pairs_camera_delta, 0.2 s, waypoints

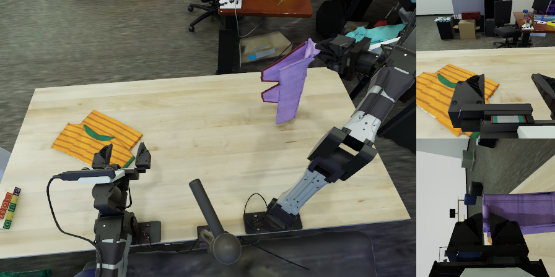R 331 -268 679, -60 -53 60, 34 50 79, 12. L -285 26 773, -6 -85 52, 100 -5 4, 93. Camera 851, -1 -48 -87

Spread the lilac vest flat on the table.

R: position x=+1 y=+1 z=+2 rotation rx=-0.6 ry=+0.1 rz=+0.2 grip=-12 | L: position x=+0 y=+0 z=+0
